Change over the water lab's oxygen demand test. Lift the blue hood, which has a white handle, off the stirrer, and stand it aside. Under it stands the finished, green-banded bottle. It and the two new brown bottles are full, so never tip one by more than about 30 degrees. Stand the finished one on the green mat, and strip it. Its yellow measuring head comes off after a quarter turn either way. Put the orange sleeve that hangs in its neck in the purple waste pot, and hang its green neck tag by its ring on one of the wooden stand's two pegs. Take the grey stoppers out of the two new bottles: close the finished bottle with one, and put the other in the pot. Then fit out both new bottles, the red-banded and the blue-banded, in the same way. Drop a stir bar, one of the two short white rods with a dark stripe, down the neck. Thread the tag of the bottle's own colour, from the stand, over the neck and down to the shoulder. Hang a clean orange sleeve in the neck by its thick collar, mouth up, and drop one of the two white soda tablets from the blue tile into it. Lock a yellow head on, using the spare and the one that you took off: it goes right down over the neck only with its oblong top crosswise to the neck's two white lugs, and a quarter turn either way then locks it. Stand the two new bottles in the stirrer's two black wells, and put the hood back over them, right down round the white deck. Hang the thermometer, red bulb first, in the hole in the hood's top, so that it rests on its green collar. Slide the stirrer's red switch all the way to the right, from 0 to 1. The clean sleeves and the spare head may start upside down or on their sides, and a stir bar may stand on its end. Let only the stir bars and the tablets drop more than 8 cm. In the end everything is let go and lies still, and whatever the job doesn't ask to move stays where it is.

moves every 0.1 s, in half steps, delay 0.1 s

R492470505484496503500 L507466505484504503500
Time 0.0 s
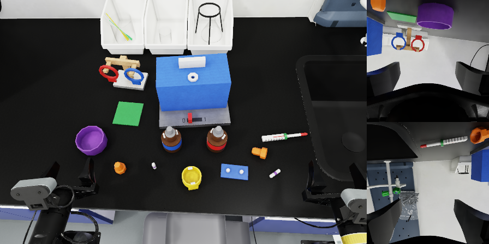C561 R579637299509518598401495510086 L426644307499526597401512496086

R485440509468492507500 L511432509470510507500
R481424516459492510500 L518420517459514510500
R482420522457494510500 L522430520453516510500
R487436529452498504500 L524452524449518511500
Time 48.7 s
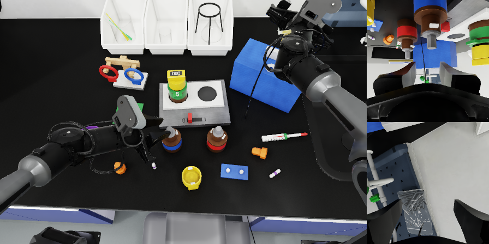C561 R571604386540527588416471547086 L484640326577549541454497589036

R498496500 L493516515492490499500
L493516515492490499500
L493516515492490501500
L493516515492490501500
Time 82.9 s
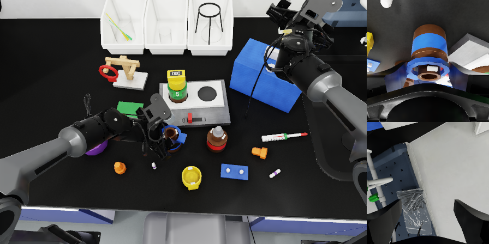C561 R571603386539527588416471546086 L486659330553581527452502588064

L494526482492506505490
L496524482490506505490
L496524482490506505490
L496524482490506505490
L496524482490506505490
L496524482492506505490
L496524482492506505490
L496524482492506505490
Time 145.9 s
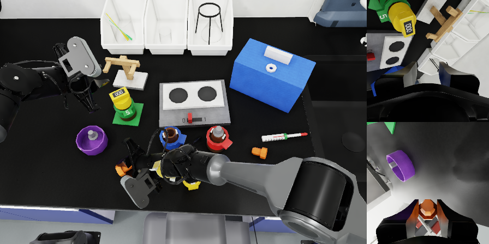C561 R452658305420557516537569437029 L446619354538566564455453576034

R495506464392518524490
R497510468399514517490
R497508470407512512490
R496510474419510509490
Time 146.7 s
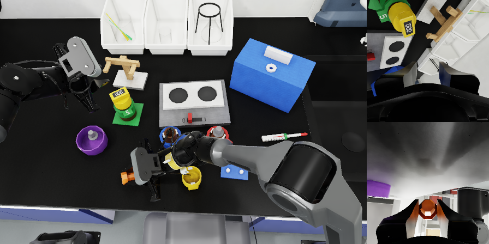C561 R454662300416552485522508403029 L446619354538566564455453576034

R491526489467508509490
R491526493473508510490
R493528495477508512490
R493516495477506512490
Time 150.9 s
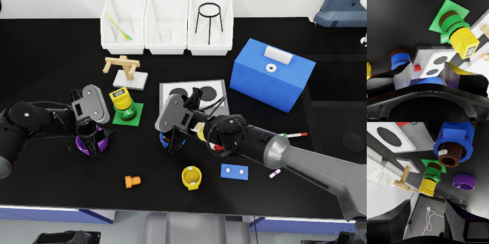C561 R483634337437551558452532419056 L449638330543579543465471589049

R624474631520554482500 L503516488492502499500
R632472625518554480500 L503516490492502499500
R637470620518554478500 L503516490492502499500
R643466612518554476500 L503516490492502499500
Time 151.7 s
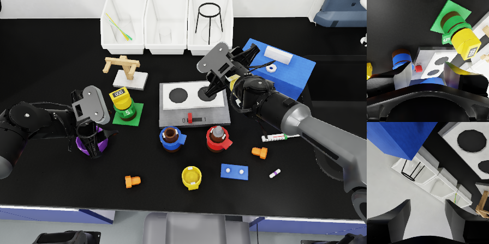C561 R522624371483545588424551459056 L449638329543580542465472589049

R665444570518554472500 L503512492494502499500
R662442556517552470500 L501512492494502499500
R657440546515550469500 L501512494494502499500
R640444534513544471500 L503510494494502499500
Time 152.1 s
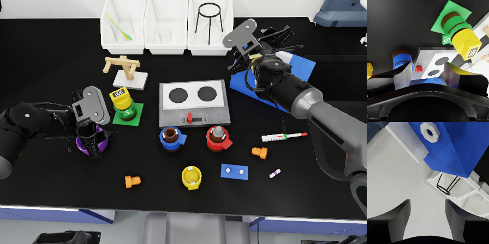C561 R545618382510540591421559483056 L449638329543580542465472589049

R623446527511540471500 L503510494494502499500
R604452517510534473500 L503510494494502499500
R593454512510530475500 L503510494494502499500
R581454505510526477500 L503510494494502499500
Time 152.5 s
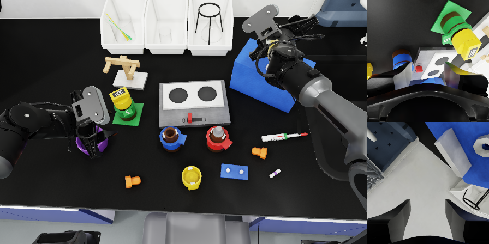C561 R560613386529536589424565498056 L449638329543580542465472589049

R573452504510522479500 L503512494494502499500
R554458501508518481500 L501510494494500499500
R538464501506512481500 L502508496
R528470499506510481500 L502506496
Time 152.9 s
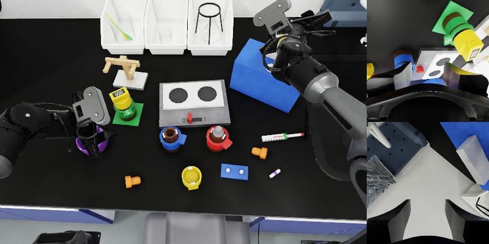C561 R567611387536534587426567504056 L449639329544580541466473590049

R526472500504508482500 L502506496
R526472500507510483500 L500506496
R526472500507510483500 L500506496
R526472500507510483500 L500504498
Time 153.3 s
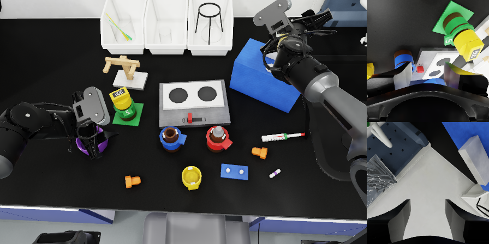C561 R568611387536534587426568504056 L449639329544580540466473590049

R526472500507510483500 L502504498
R524472500507508483500 L502504498
R524472500507508483500 L500504498
R524474500507508483500 L500504498
R524474500507508483500 L500504498
R524474500507508485500 L500504498
R524474500507508485500 L500504498
R524474500505508486500 L500504498
R524474500505508486500 L500504498
R524474500507508483500 L505522469490504499500
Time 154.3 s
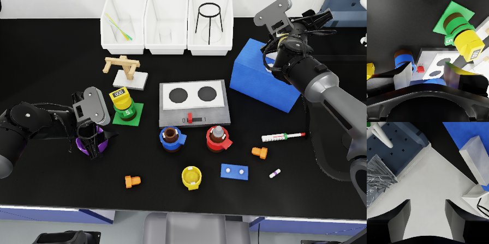C561 R568611386537534587427568505056 L449639329544581540466474590049

R524472500507508483500 L511540441482508498500
R522472500507508485500 L514560404474514496500
R522474500507508485500 L516566382470518497500
R524474500507508485500 L516560384472518497500
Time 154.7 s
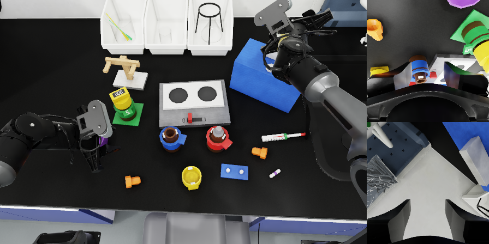C561 R568611386537534587427568505056 L450647319546584530468484594049

R524474500507508485500 L518552392474516496500
R522474500507508485500 L517544418482512496500
R522474500507508483500 L517542438488510495500
R522474500507508483500 L516544458490508497500
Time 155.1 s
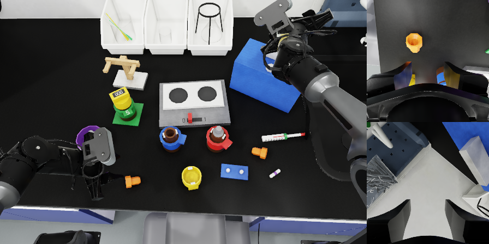C561 R568611386537534587426568505056 L452655303548586516473496596049

R522474500507508483500 L516544474492506499500
R522474500505508486500 L513530487496504498500
R522474500505508486500 L509516491496504498500
R520476500505508486500 L507508491496504496500
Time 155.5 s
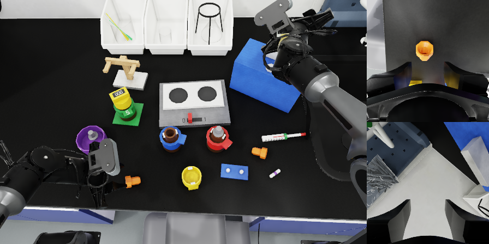C561 R568610386538533587427568505056 L454660300548586515475497597049

R518478500505506486500 L507506489494504497500
R518480500505506488500 L507506489494504497500
R516478501505506488500 L505506490494504499500
R516480501505506488500 L505506490494504499500
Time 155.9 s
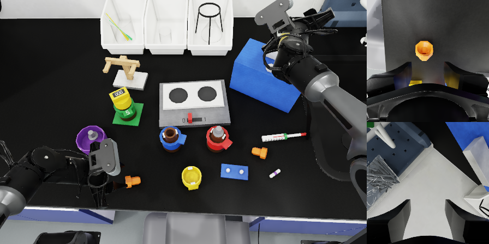C561 R569610386538533586427569506056 L454660300549586515476497597049

R516480501505506488500 L505506490494504499500
R516478501505506488500 L505506490494504499500
R516478501505506488500 L505506490494504499500
R516478501505506488500 L505506490494504499500
R516478501505504488500 L505504491
R516478501505504488500 L505502491
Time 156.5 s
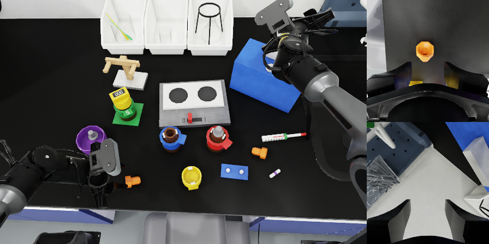C561 R569610386539533586428569506056 L454661300549586514476498597049

R512482501503504490500 L503500494
R512484499503504492500 L503500494
R512484499503504492500 L501500494
R512486499503504492500 L501500494
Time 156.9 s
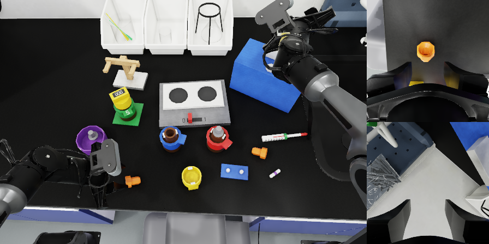C561 R569609387539532586429570507056 L454661300549586513477499597049

R512486499503504492500 L503500494
R512486499503504492500 L503500494
R510486499503504492500 L501500494
R512486499503504492500 L501500494
R508488499503504494500 L501500494
R506490499502502496500 L501500494
R506490499 L501500494
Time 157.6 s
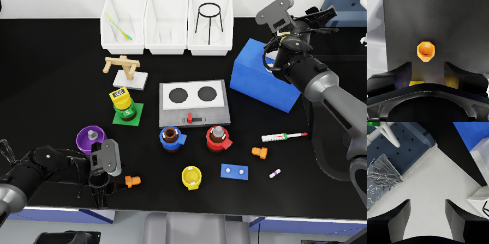C561 R570608387540531586430571508056 L454661300549586513477499597049

R506490499 L501500494
R506492499 L502500496
R506492499
R506492499
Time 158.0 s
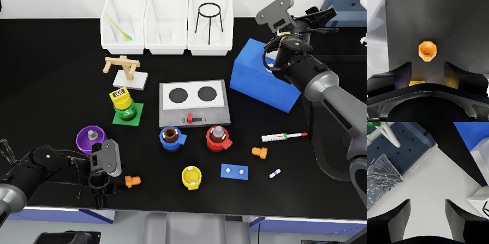C561 R570608387541530586430571508056 L454661299549586512477500597049

R506492499
R506492499
R506492499
R504492500
R504494500
R504494500
R502494500
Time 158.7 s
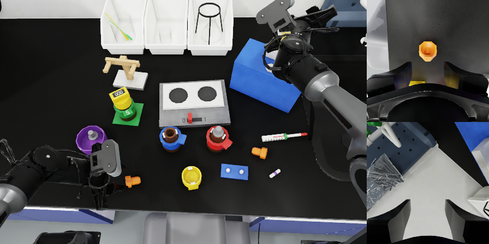C561 R570608387541530586430571508056 L455661299549586512477500597049

R502496500
R502496500
R502496500
R502496500
R502496500
R502496500 L500512504502498500500
R502496500 L503524508
L501522510
L503522512
L505522510
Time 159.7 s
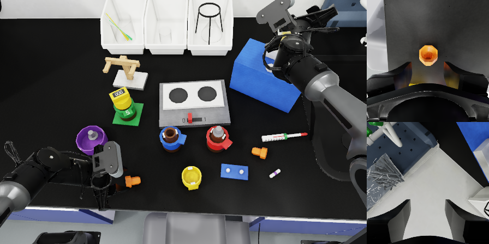C561 R571608387541530586431572508056 L455664299550586511477501597049

L505522506
L503514506
L502512504
L504514504
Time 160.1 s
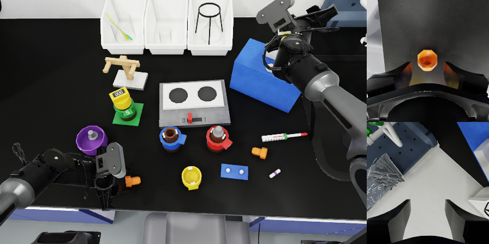C561 R571608387541530586431572508056 L456667300550586511476501597049

L506516501
L506516501500502500500
L504512502
L502506502
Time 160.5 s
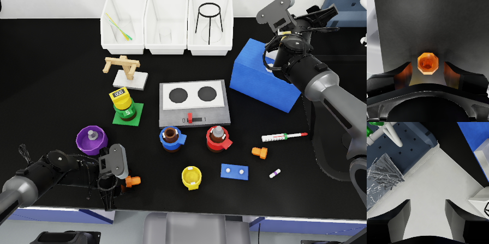C561 R571608387541530586431572508056 L457670300550586511476502597049

hold
hold
hold
L500500500502502502460
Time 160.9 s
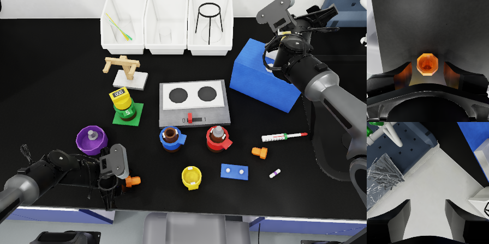C561 R571608387541530586431572508056 L457670300550586511477501597049

L500500500502502502460
L498500500502500502465
L498500500502500502471
L498500500500500502471
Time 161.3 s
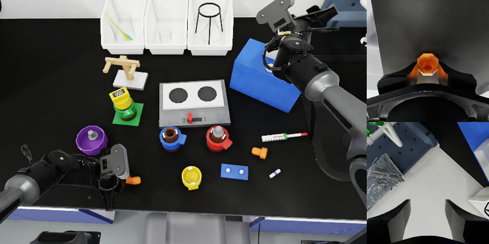C561 R571608387541530586431572508056 L457670300550586511477501597030

L498500500500500502471
L498486502502502502490
L499474506504502502490
L499466506
L501464506
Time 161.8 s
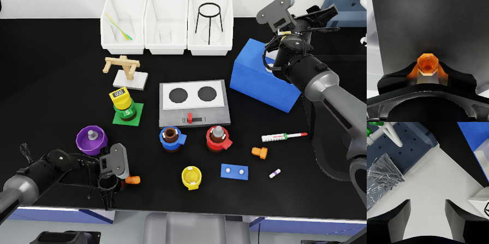C561 R571608387542529586431572508056 L457669300550586511477500597030

L500464500500500500490
L500466496498498498490
L500474496
L498484500
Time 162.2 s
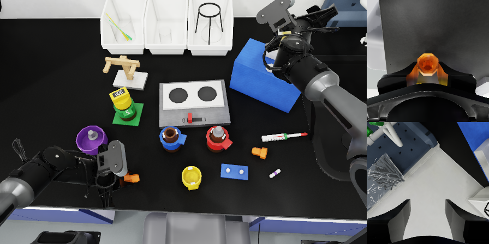C561 R571608387542529586431572508056 L457664299550586510477502597030

L498490502
L497490506
L497490506
L497492506
L497492506
L497492506
L497492506
L497492506
L497492506
L499492506
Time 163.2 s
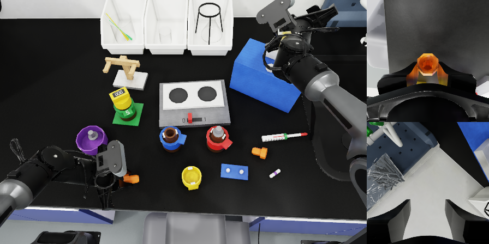C561 R571608387542529586431572508056 L457663299551586510477502597030

L498494504
hold
hold
hold
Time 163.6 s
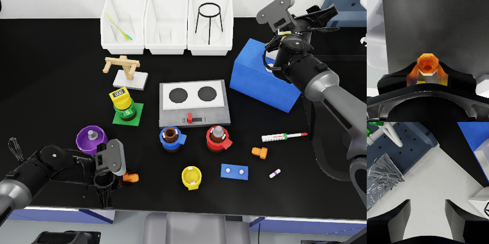C561 R571608387542529586431572508056 L457663299551586511477501597030

L503480508494488499490
L505462512490476495490
L510458521477454492490
L514462525467440487490
L519470534462430483490
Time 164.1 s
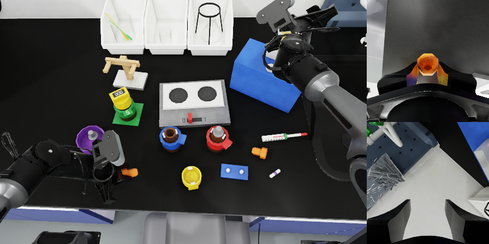C561 R571608387542529586431572508056 L458657302551585513462509592030

L520472540462424481490
L524478542460424479490
L526478542460422479490
L526480544462422479490
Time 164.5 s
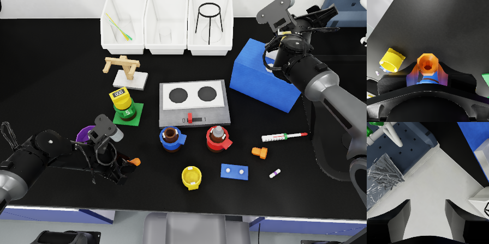C561 R571608387542529586431572508056 L461653307553583514432532566030

L524480544462422477490
L524478546462424477490
L526478546462424475490
L528478546462424475490
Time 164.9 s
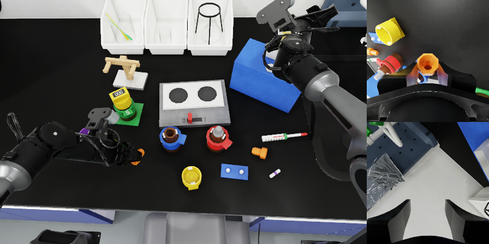C561 R571608387542529586431572508056 L464650312556581517417551523030

L528478544460424475490
L528478544459426474490
L528476544459426474490
L528476544459428474490
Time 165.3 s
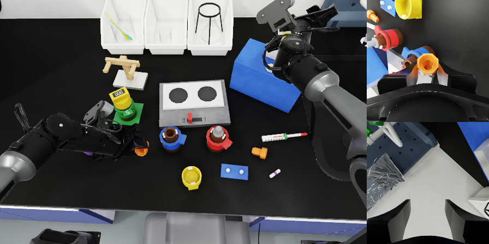C561 R571608387542529586431572508056 L468647317558579519425561476030

L530476542459428472490
L530476542459428472490
L532474541457428472490
L532472541457428470490
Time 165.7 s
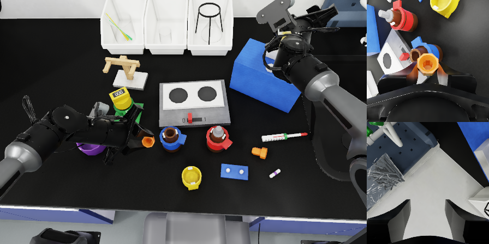C561 R571608387542529586431572508056 L473644322560577521450557435030

L532472539457428470490
L531474537457430470490
L533474537455430468490
L531478533457436470490
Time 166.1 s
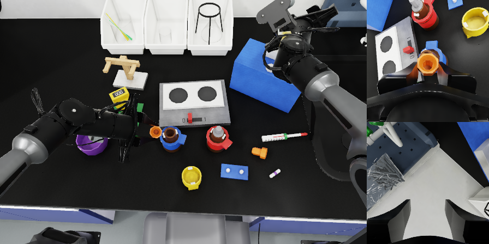C561 R571608387542529586431572508056 L477642326563574524487540409030

L531480531461442471490
L527484528468452477490
L524486524472458480490
L520494518476466484490
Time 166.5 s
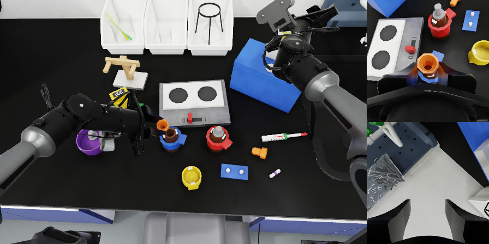C561 R571608387542529586431572508056 L481642329565572524518516403030

L517502513479470486490
L515510511485478489490
L513514509489482491490
L507510507495488494490
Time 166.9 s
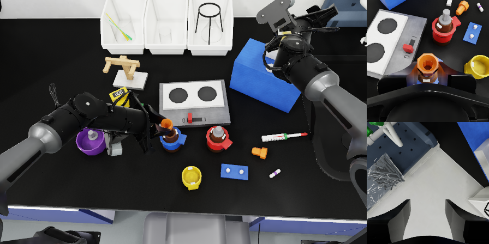C561 R571608387542529586431572508056 L483644330565572523532501405030

L505502508502492496490
L503494508504494498490
L503492506504496498490
L502494504
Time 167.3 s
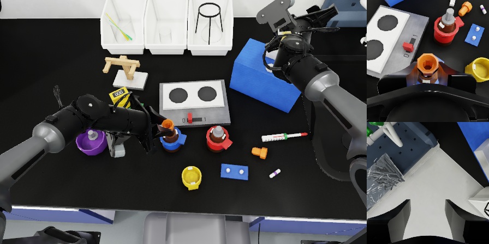C561 R571608387542529586431572508056 L484645330565572523535499406030

L503494506504496498490
L503492506504496498490
L502492504506496497490
L502492504506496497490
L503492506506496497490
L503490506506498499490
L501490506506498499490
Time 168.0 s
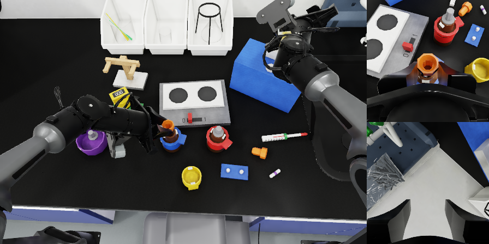C561 R571608387542529586431572509056 L484646330566572523535498406030

L501490506506498499490
L501490506506498499490
L501490506506498499490
L501490506506498499490
L501490506506498499490
L501490506506498499490
L502490504
L502492502
L500494502
L500496502
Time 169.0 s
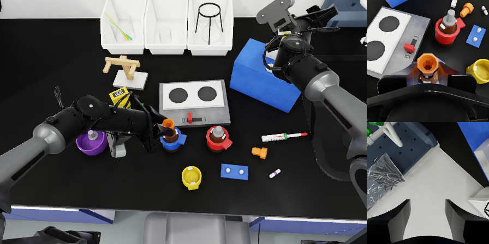C561 R571608387542529586431572509056 L484645331565571525536500407030

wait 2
L498512502
L496524502500498498490
L496524500
L498530500
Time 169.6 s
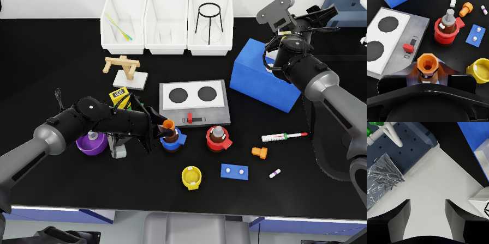C561 R571608387542529586431572509056 L484646331566571525535501406030

L500530498
L500530498498500498490
L498524498
L498522498
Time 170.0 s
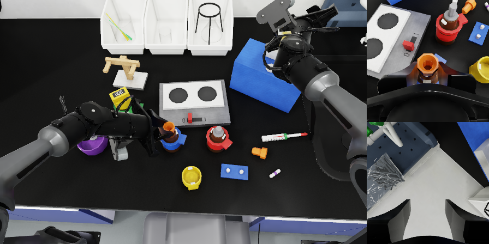C561 R571608387542529586431572509056 L484650331566570526536501407030

L498522498
L500524498
L500526498
L500520498
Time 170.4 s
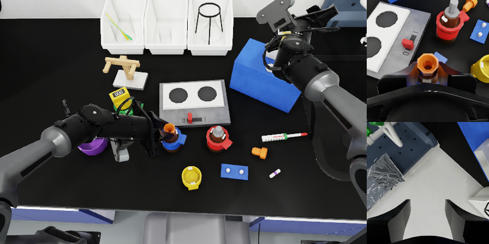C561 R571608387542529586431572509056 L484652331566570526536501407030

L498514498
L498510498
L498510496
L500510496
